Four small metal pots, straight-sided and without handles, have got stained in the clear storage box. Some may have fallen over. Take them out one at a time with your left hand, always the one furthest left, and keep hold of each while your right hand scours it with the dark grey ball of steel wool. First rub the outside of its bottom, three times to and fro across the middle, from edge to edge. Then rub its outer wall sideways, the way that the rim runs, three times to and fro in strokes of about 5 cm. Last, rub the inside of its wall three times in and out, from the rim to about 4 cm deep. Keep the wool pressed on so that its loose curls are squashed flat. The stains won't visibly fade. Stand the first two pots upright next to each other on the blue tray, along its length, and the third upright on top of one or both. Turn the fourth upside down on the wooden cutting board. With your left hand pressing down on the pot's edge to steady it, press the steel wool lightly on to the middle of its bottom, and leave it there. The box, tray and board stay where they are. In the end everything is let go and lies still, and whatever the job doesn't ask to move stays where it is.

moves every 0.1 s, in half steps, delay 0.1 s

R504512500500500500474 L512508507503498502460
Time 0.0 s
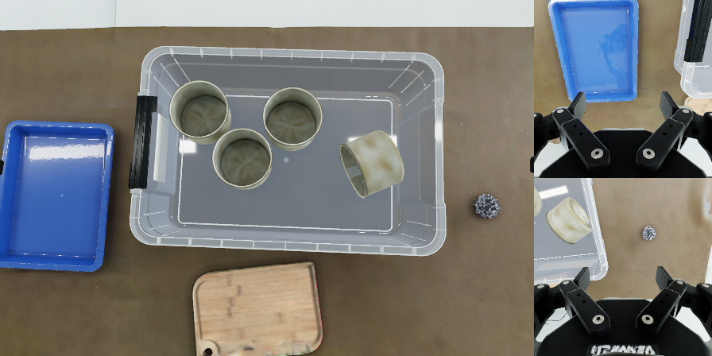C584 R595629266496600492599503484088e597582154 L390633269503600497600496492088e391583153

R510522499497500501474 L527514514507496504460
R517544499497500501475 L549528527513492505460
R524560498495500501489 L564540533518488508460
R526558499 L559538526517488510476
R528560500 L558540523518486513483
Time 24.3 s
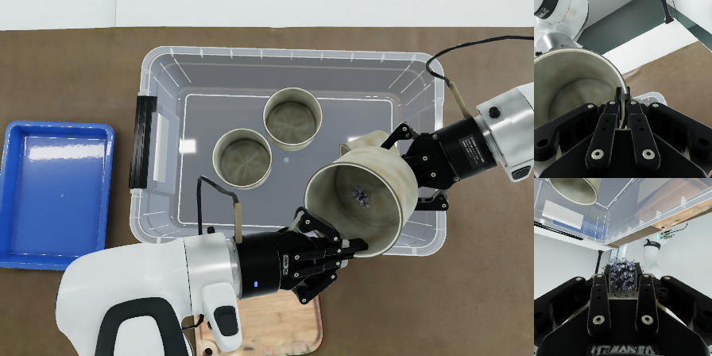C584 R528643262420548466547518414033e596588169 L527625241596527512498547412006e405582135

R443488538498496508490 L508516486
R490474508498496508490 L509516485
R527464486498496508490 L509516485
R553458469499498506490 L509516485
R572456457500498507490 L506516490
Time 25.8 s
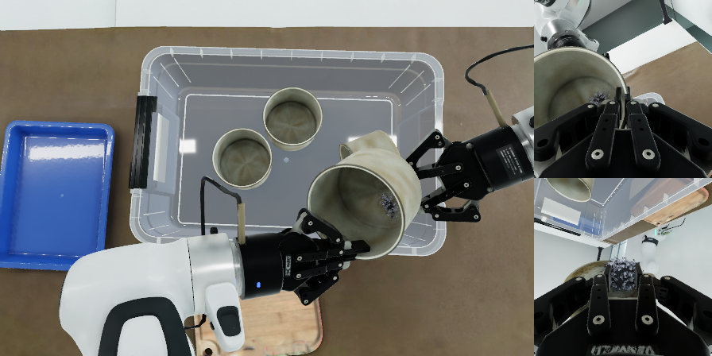C584 R539639257418547466546518413033e598586164 L528625240596527511497546411006e405582136

R394508561498494503490 L503510490
R391502566497494505490 L503510490
R391498566499494506490 L504512489
R439484536499494506490 L505512487
R485472505498494508490 L508512486
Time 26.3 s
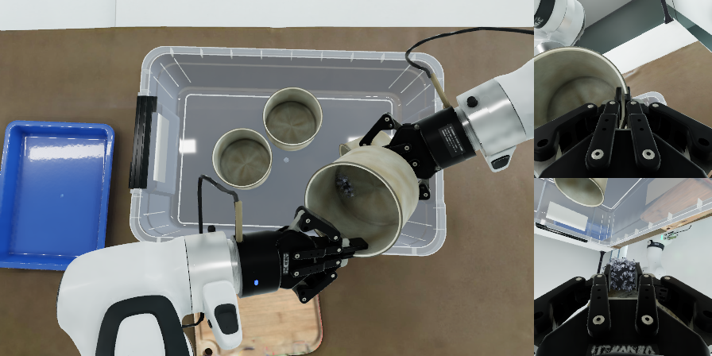C584 R525644265419548466547517414033e596589172 L527625241596527512498546411006e405582136

R525462482499496506490 L508512486
R550456467499496506490 L508512486
R569454455500496507490 L504512489
R574458446501496505490 L501510494
R576464438502496504490 L500510496
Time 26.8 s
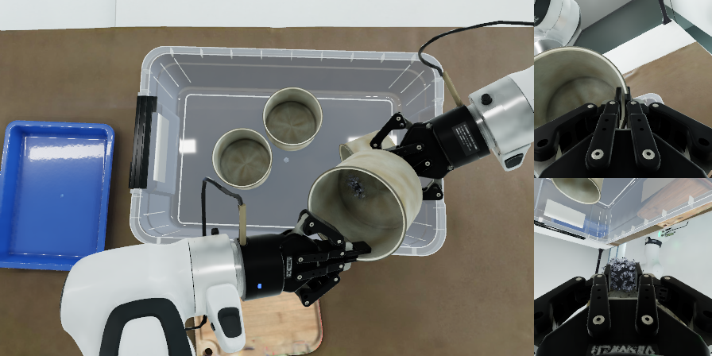C584 R531641263419546464548516414033e597589171 L528625239596527511497546411006e405582136

R577470436 L499510497
R575476435 L499510497
R528490465503496502490 L498510499
R480504495503496502490 L497510498
R445514519504494500490 L497508498
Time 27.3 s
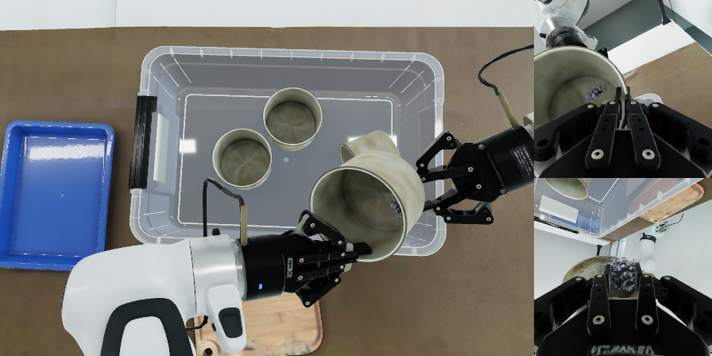C584 R543636256418545466546517413033e599586164 L529626239596527511497546411006e405582136

R419520536502494501490 L498508499
R403520547502492501490 L500506496
R397516553501492503490 L502506492
R393508560498492503490 L503506490
R390502565497494505490 L506506490
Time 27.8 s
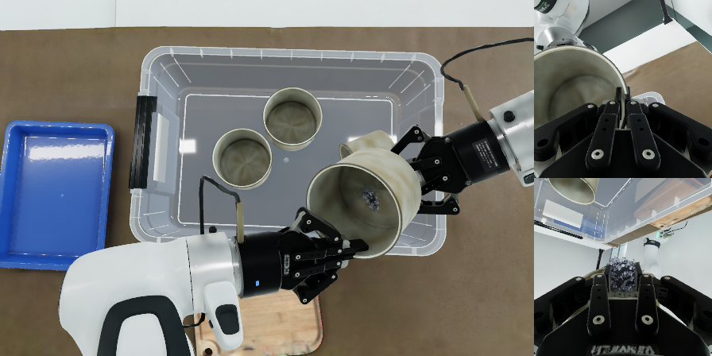C584 R532642261419548466546518413033e597587168 L528626240596527512498546411006e405582136

R390498565499494506490 L507508488
R436484534499494506490 L507508488
R484472504499494506490 L508508486
R520462482499496506490 L508508486
R548456466499496506490 L508506486
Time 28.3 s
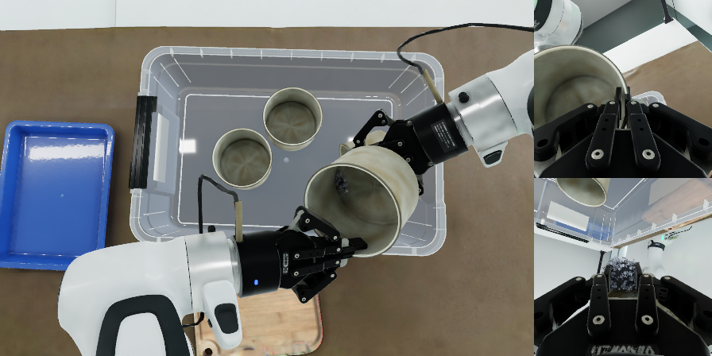C584 R525645266419548465547517414033e595590173 L528626240596527512498546411006e405582136

R568454452499496506490 L506506490
R573456443501496505490 L501506494
R576462438501496505490 L500506496
R575468435502496504490 L499506497
R574474434502496504490 L499506497
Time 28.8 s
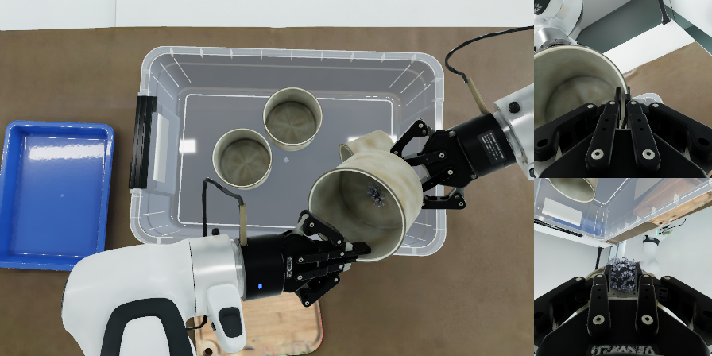C584 R538638259418546465547517413033e598587167 L529626239596527511497546411006e405582136

R559506447513492498490 L489514496494498510494
R544538456521488492490 L477522491488496521494
R529562478531482483490 L465530489481494533494
R521574501537480480490 L454528487477490540494
R502570529541478478490 L447522487476488541494
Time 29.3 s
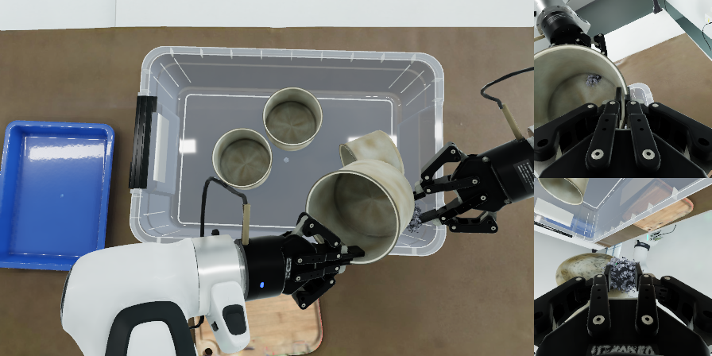C584 R546641253421551465551523417033e598584160 L527632238592539507492537408006e405582136

R483562548545476475490 L445514486477486542494
R466558561543476474490 L448504481478486541494
R456552571541474473490 L451498480480486542494
R467542564532478477490 L464488483487488530494
R461542570530478481490 L468488483490488529494
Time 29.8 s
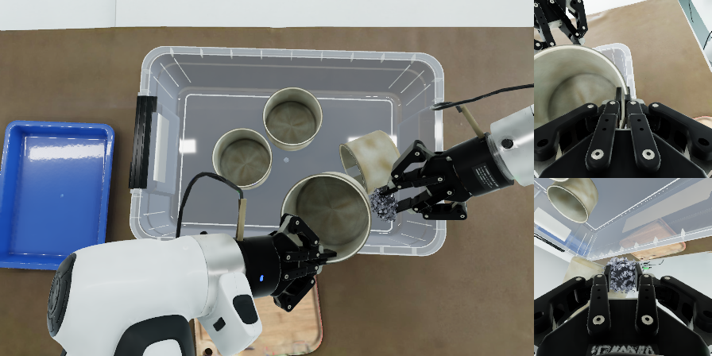C584 R540649257433568471564533430033e595584160 L518640236576565503490517402006e406582134

R455544576528476480490 L468492483489488531494
R454546577527478481490 L468492483490488529494
R440544574526476480490 L470490484490488529494
R432542569526476480490 L469492486490488529494
R426538566526476480490 L470494487489488531494
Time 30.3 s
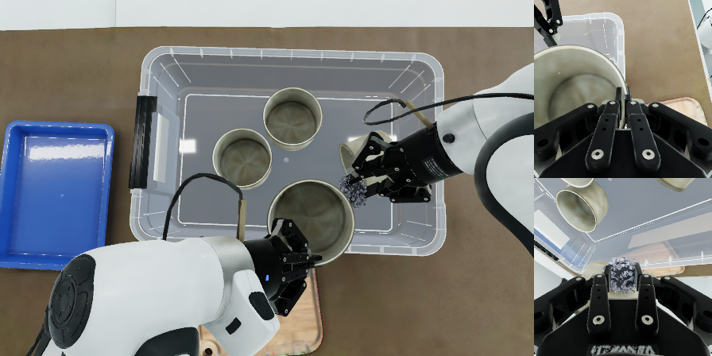C584 R528653263443579475574536443033e592586164 L513644234562578501494506400006e407582134

R422532558523478481490 L474494489489488531494
R421526551520480482490 L477494491491488527494
R438524547516484484490 L487490495492490521494
R450516538513490489490 L493488496494494515494
R458512531510492492490 L498486499495496509494
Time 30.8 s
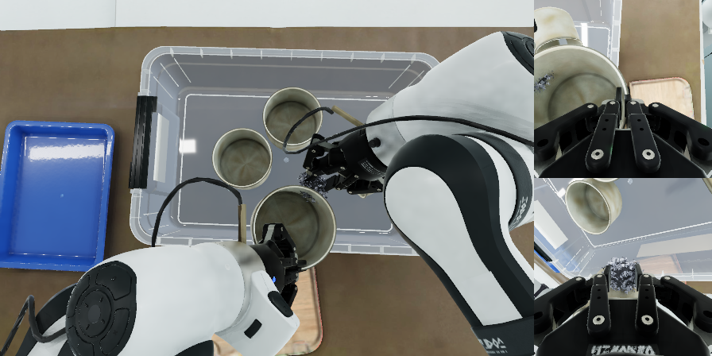C584 R513655265453586478583534457033e587588168 L508647232546589499501498400006e408583135

R469510528507496492490 L500484500496496507494
R477510519506496494490 L503482502
R479512511504496493490 L504480505
R484514507503496495490 L506478506
R486512501503498495490 L507478509
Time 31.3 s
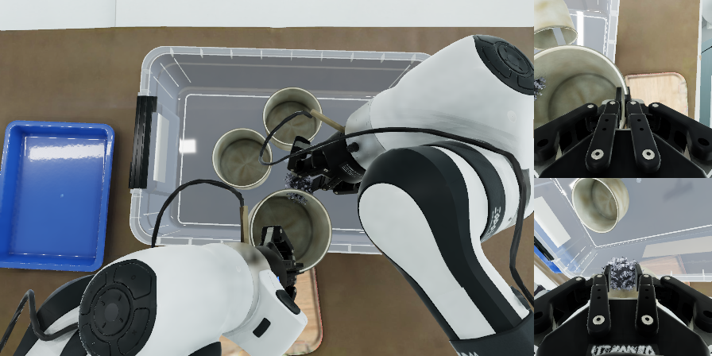C584 R508654265455587480585534459033e586588168 L507649231541591497504495400006e408583136

R486510496 L507476509
R486510492 L507478509
R486510485500496496490 L507480509
R489510484500496496490 L506482510
R490510485500496496490 L506484510
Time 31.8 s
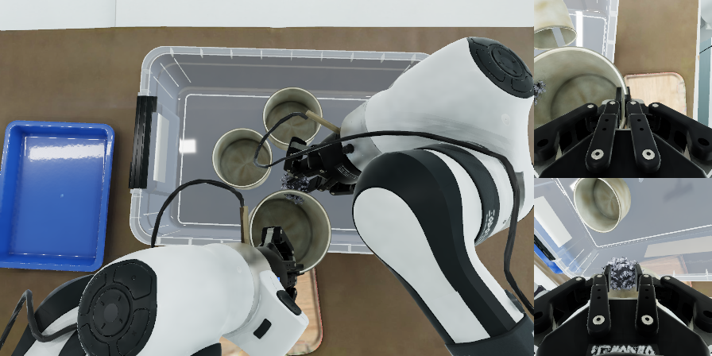C584 R507654265455587481585535459033e585588168 L507648231541591497504494400006e408583136

R490510485 L505484512
R490508485 L505484512
R492508486 L505484512
R492508486 L505484512505502496494
R491508488 L505484512505502496494
R491508488 L505484512505502496494
R491508488 L505484512505502496494
R498508496498500499490 L505484512505502496494
R505506508495504501490 L505484512505502496494
R531500514487510506490 L503484506505502496494
R556492519481514512490 L503484499505504496494
R582486514476516516490 L495488481505510496494
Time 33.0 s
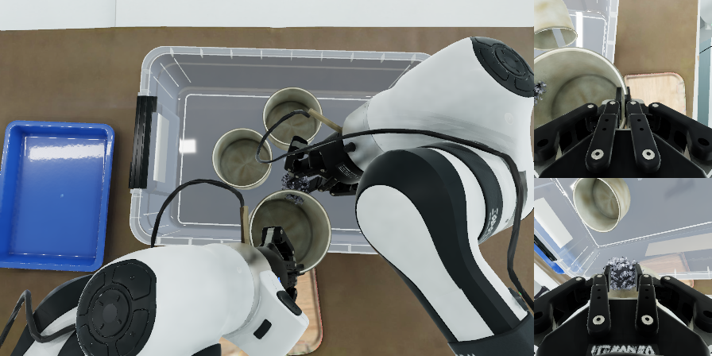C584 R509654265452585479582535454033e587588168 L507647231542591497504495400006e408583136

R598482511475520518490 L490490462502514497494
R590484509479516516490 L486490452502514497494
R589484499479516516490 L474492426500518496494
R588484492479516516490 L460494407500520496494
R581488492480514514490 L454496405502518497494
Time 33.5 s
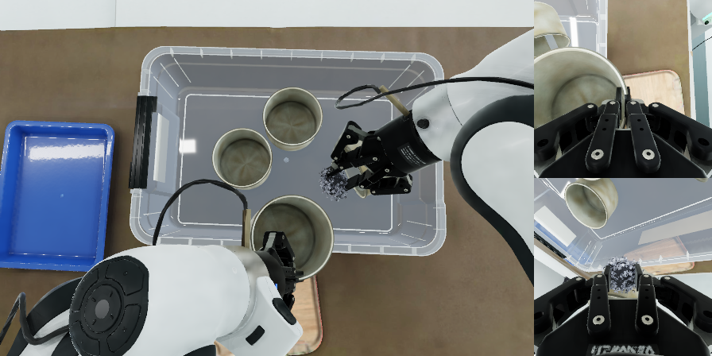C584 R524649265440575472571534439033e592587168 L506646226543590491493493400006e407583133

R581488492480514514490 L447504401505518496494
R581488492478514513490 L444510397506520494494
R581488492477514515490 L442516394507522492494
R584488492476514514490 L443530396505522491494
R586488493476514514490 L443540399504522489494
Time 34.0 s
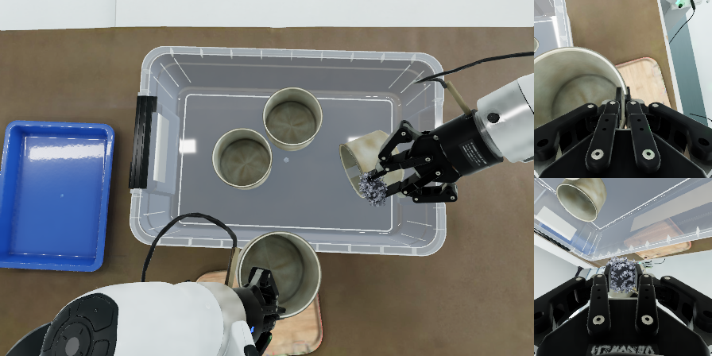C584 R537645262432566468563531429033e596587167 L499649213542590485480493402006e407583122

R584486492474514513490 L446548403503522488494
R579488493476514514490 L453558414503524488494
R572492496477512512490 L460566423504524486494
R567494497478510510490 L466570429502524485494
R556498500482508508490 L472576442503522483494
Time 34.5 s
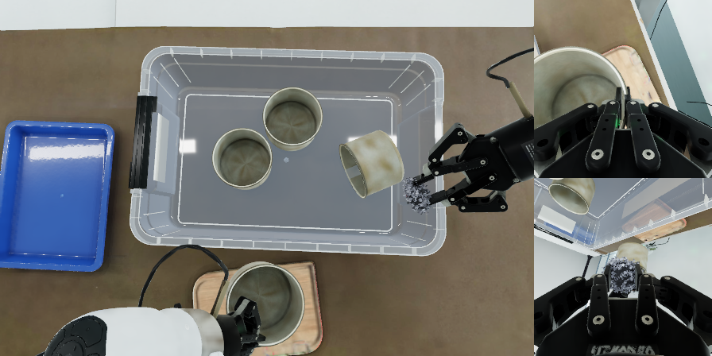C584 R551640259424554465554524420033e600587167 L491661200540589477463493407006e404585112

R548502505484506507490 L478580455504520481494
R542506508484506507490 L484582465504520481494
R531512511490504506490 L491586472504520481494
R521516515492502505490 L499584478501520482494
R513518517 L505574484500516481494
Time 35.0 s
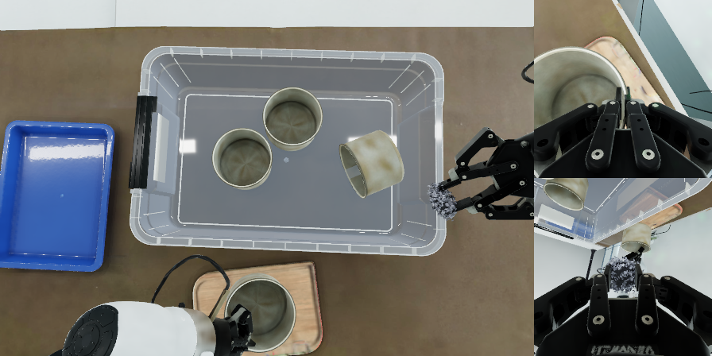C584 R558638257421549464550519416033e602587166 L486678194541587472449496414006e403585113

R510518518 L510564487499514483494
R510518518 L512552491497512485494
R512518519 L512542491499508486494
R510516518 L512530491499506486494
R510510515 L511524493501504487494
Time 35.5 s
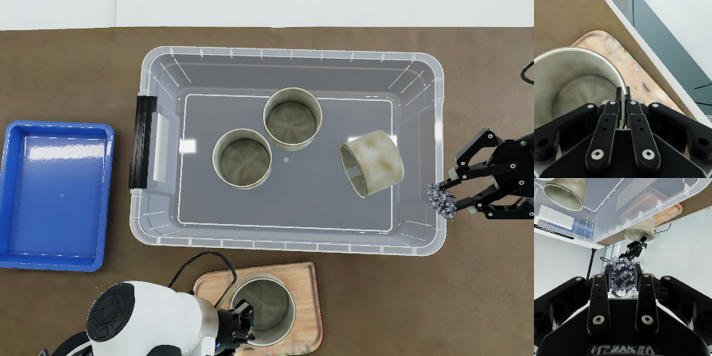C584 R558639257420547463550518415033e602587167 L486689193541584466440497420006e403583121

R507502511 L510520492502502489494
R505496508 L510518492502502489494
R502494504 L510514492502500489494
R500496500 L510514492502500489494
L507514492502500489494
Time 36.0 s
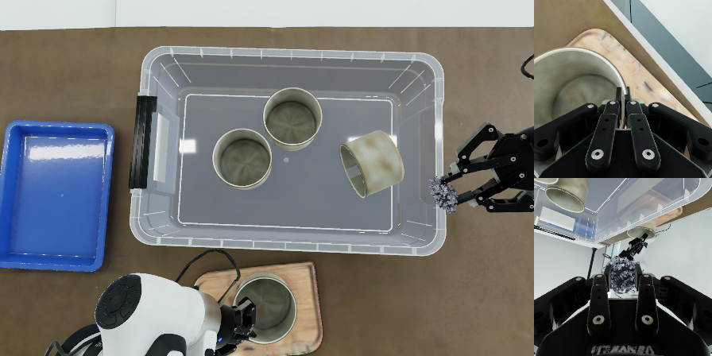C584 R559640259420547463550518415033e603589170 L486694193542583464437498422006e403582126

R500502496 L507514492502500489494
R500502496 L507512492502500489494
R500502496 L510508492501498491494
R500502496 L510502492502498492494
R500502496 L510500492502498492494
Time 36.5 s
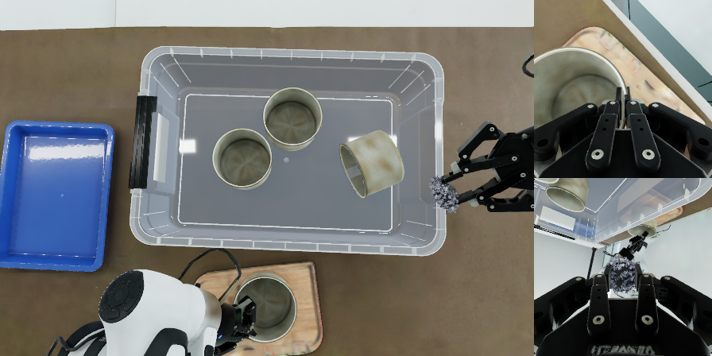C584 R559640259420547463550518415033e603589170 L486696193542583463436499423006e403582128

R500502496 L509498493502498492494
R500502496 L509498493502496492494
R499502497 L504498493501496494494
R499502497 L499498495
R499502497 L495496497
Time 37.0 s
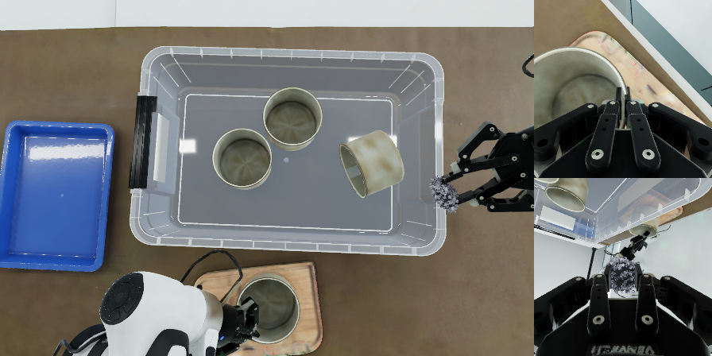C584 R559640259420547463550518415033e603589170 L488696192545582463436500423006e403582128

R499502497 L495494501
R499502497 L495492501
R499502497 L496494500
L497494498
L498496496
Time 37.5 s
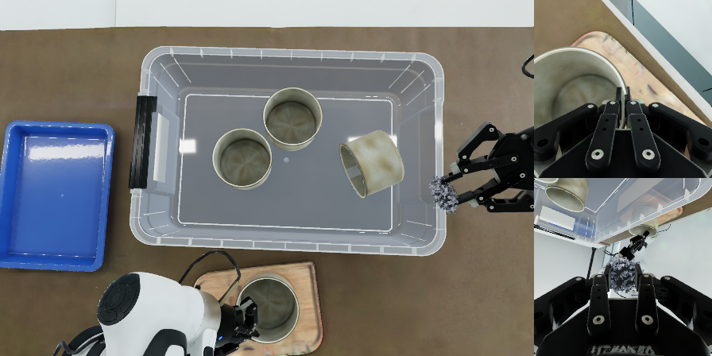C584 R559640259420546462550518415033e603589170 L487696192546581464437501423006e403582128

L498498496
hold
hold
hold
hold
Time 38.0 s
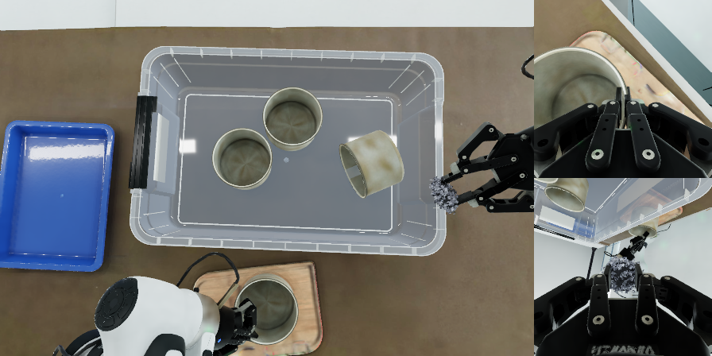C584 R559640259420546462550518415033e603588170 L487696192545582465437502423006e403582126

hold
L502500501498500499524
L502500501498500499524
L500500500498500499524
L500500500500502500513
hold
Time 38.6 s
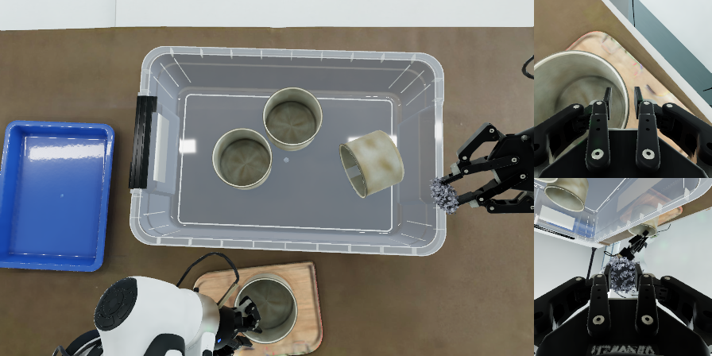C584 R559640259420547463550518415033e603588170 L487696192546582465437502422030e403582126

hold
hold
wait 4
L500500500497500498500
L500498500495498497500
L502494501488494486500
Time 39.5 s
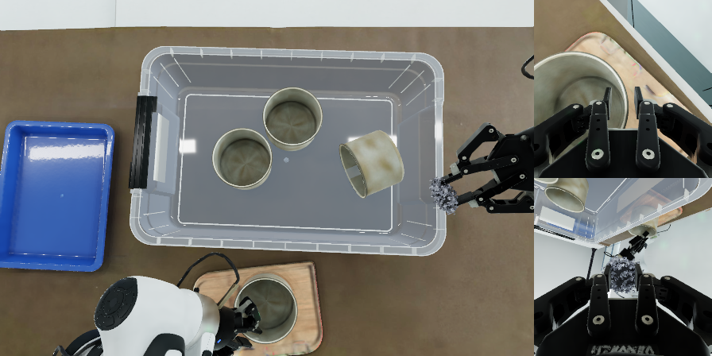C584 R559640259420547463550518415033e603588170 L487695191546581464436502423030e403582127

L504490500479492476500
L504490500473488470500
L503496499470488468500
L502506501477490477500
L502512501485494486500
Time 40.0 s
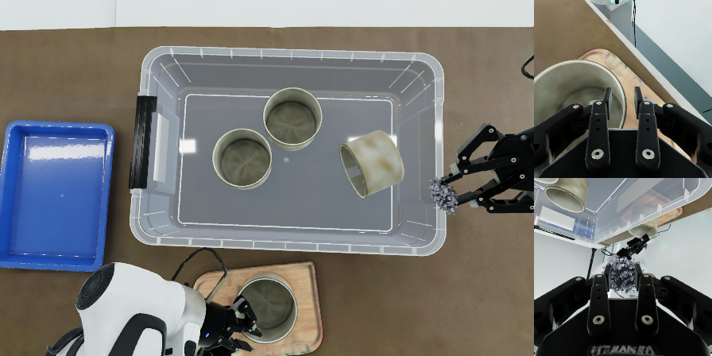C584 R559640259420547463550518415033e603588170 L487691191560568457441501419030e402582129

L503512502491496492500
L506510501493496496500
L505508503495498497500
L503508502
L503508502
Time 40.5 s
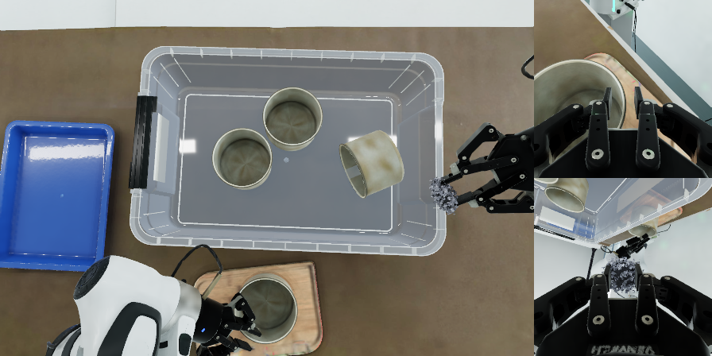C584 R559640259420547463550518415033e603588170 L487692191561566456441500419030e401582132

L502508504
L501504503
hold
hold
L503496502
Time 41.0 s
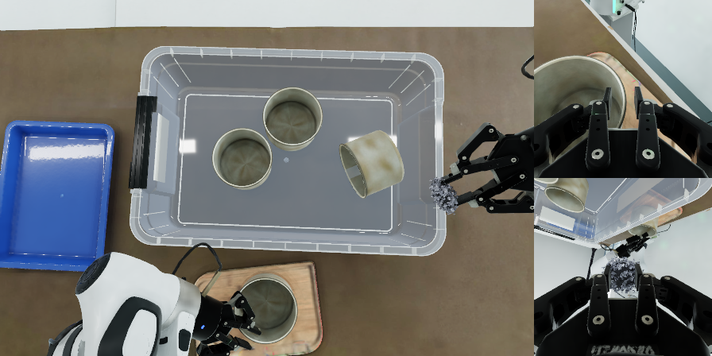C584 R559640259420547463550518415033e603588170 L487694191562564455442499419030e402582134

L503496502
L504496500
L503498499
hold
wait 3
L498500503500498500470
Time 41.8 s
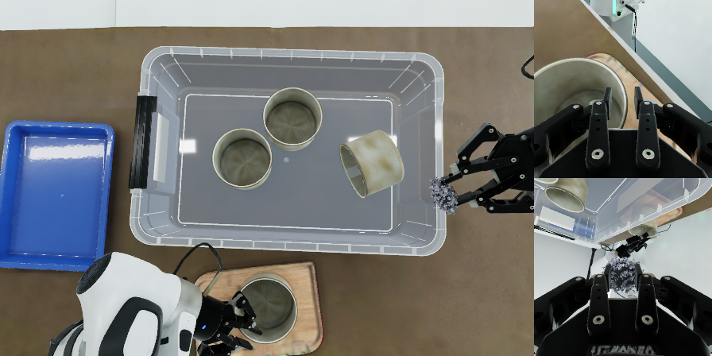C584 R559640259420547463550518415033e603588170 L488693191562564455442500419030e402582134

L497500505500498500470
L497500505500498500471
L498500503502498501487
L498494503
L499486502503496499500
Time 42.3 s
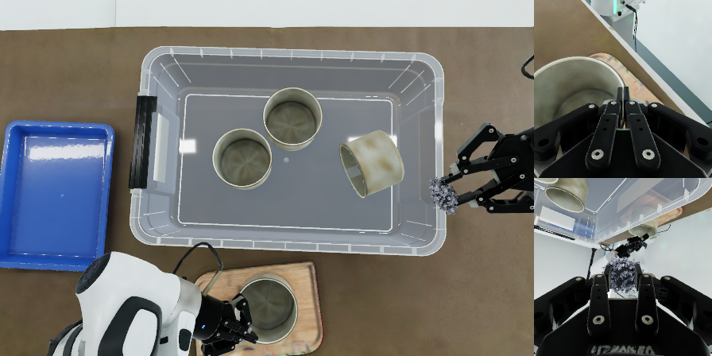C584 R559640259420547463550518415033e603588170 L488693192563564455442500418004e402582133

L498464503505494496500
L498440503509490493496
L498414503512486491496
L496394502513484489496
L493398496515482490496
L494398494514482492496
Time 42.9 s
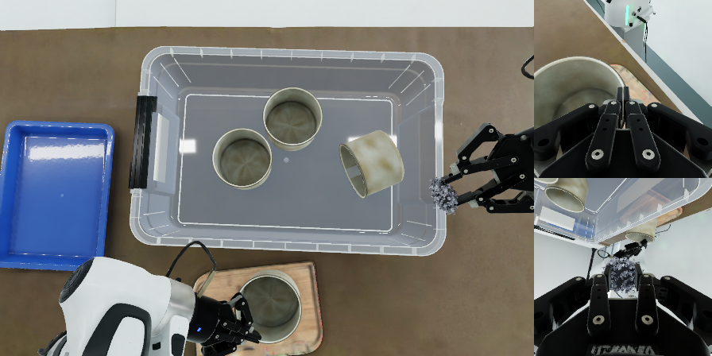C584 R559640259420547463550518415033e603588170 L490683195569561461447506416004e401582126

L497402494512480491497
L500400496512480488496
L497426494508484491497
L501428498508484491496
L509426505506484490497
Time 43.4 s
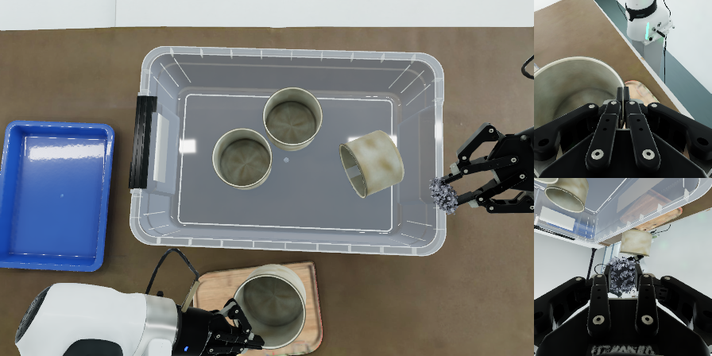C584 R559640259420547463550518415033e603588170 L492665198577559474457517412004e399584111

L515416514508482486497
L512430512506484490497
L520428521508484491497
L528426531509482489497
L537418540511480486497
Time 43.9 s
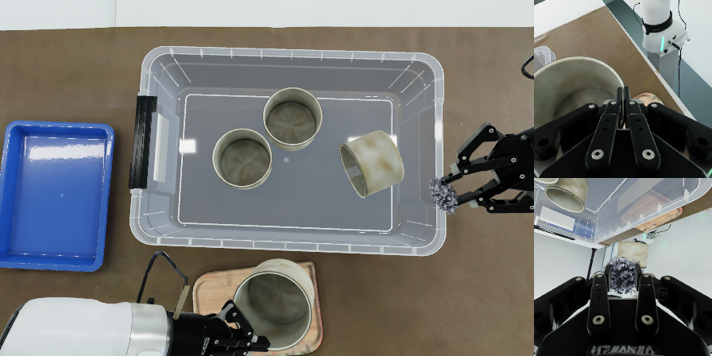C584 R559640259420547463550518415033e603588170 L495655201582554481464523410004e398586107

L528436531506484490497
R503496506 L534440534506484490497
R506492513 L540442542507484488497
R508490518 L548438552508482486497
R507488520 L541452541504486489497
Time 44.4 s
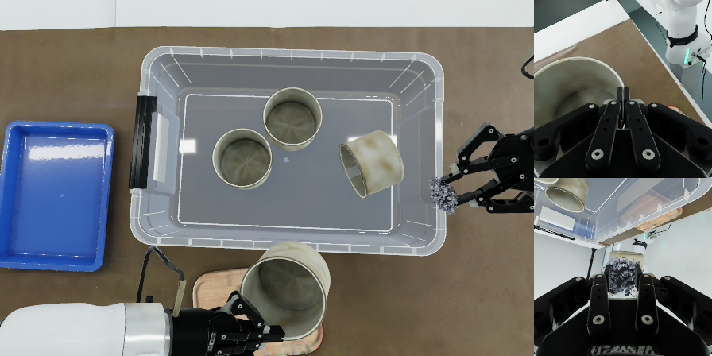C584 R559640259420547463550518415033e603588170 L502642209588546493476532408004e398586107

R504488533 L546456548504488489497
R501488542 L552458558504486486497
R496488554 L562454569506486482497
R495492548 L549464555505490487497
R475504534495500504490 L550468560506490485497
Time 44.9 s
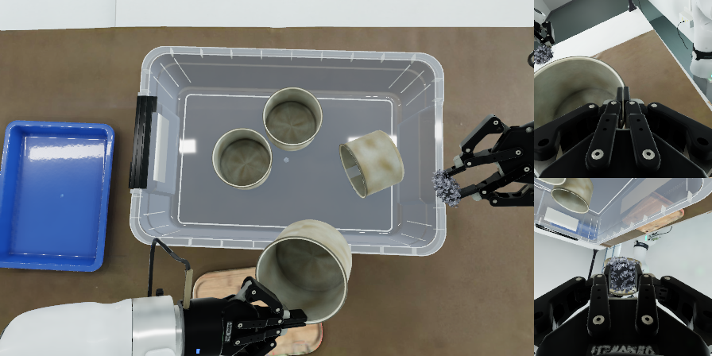C584 R560638263420549464550519415033e603589171 L510635217592539501486536408004e399584112

R456516516495500504490 L555466568507490483497
R440522507495502504490 L561462573510488483497
R447516503495502504490 L550470560508490486497
R451514497494504506490 L547474558507492488497
R457510493494504506490 L542478555507492488497
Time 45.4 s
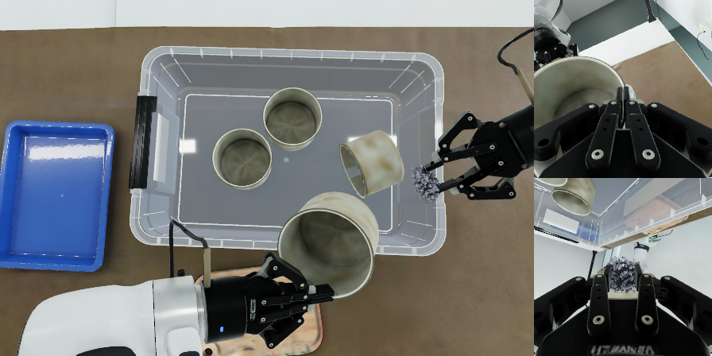C584 R553642263421549463551519416033e602590173 L518630226595531508495539408004e401583120

R461508491496506507490 L540478554507492488497
R464502490496506507490 L537480547506492490497
R468498491498506508490 L531482542507494492497
R471494490499506506490 L525484536506494494497
R475492492499506506490 L523486532506494494497
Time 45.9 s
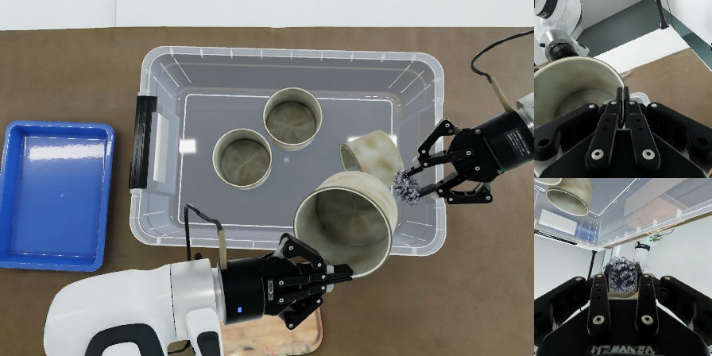C584 R548646262421548462551517416033e601590173 L523627233596525512501541409004e402582128

R476490493499504506490 L520488528506494494497
R476490493499504506490 L519488527506496494497
R477492496499504506490 L519490527505496496497
R477492496500506507490 L519488527505496496497
R480490498500506507490 L516490524505496496497
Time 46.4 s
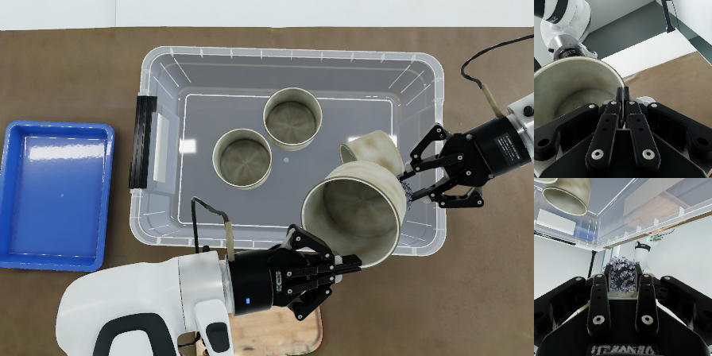C584 R545647261421548462551517416033e600589171 L526626236597522514504542409004e403582132

R485488498500504507490 L512492519505496499497
R487486499500504507490 L508492514
R488484500500504507490 L506492513
R488486500500504507490 L506492510
R488486500500504507490 L506492510
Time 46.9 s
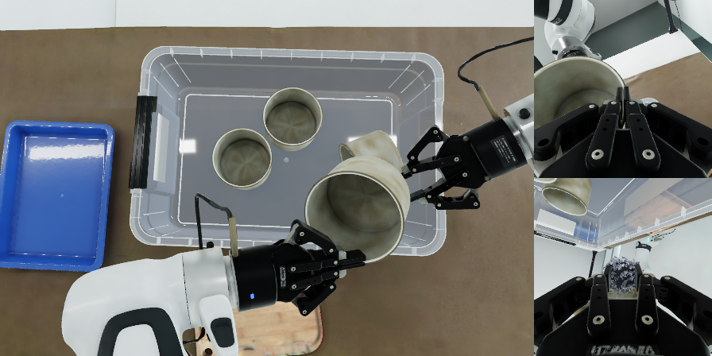C584 R544647260420547463550517415033e600589171 L527626237597521515505543410004e403582133

R491488499 L505494508
R496492500 L503496506
R498496499 L502500504
hold
hold
